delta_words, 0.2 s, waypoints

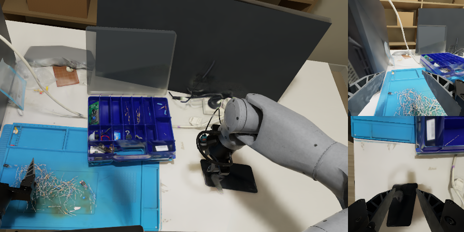R 265 817 401, -10 100 1, -10 -2 99, 45. L -230 759 331, 7 26 96, 100 -1 -7, 83. Camera 893, 17 82 55, 98 -20 0

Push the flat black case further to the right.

R left 8 down 7 near 4 tipnear 1 ccw 2 tipright 1 close 1
